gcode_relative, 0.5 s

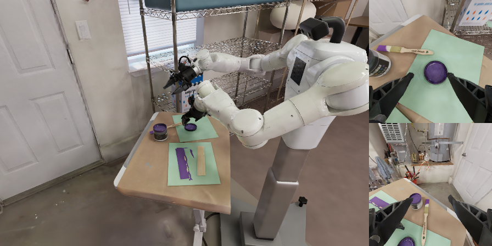R 603 -193 221, 68 55 -49, 63 -78 1, 84. L 477 -146 58, 34 -35 -87, -73 -69 0, 84. Camera 386 803 666, 11 -83 -54, -99 -13 0

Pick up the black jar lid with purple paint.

T1 G91 G1 X0.4 Y-0.5 Z7.1 A0.7 B-1.0 C0.0 S85.0
T2 G91 G1 X-2.9 Y-8.5 Z-4.2 A0.6 B1.0 C-0.9 S85.0
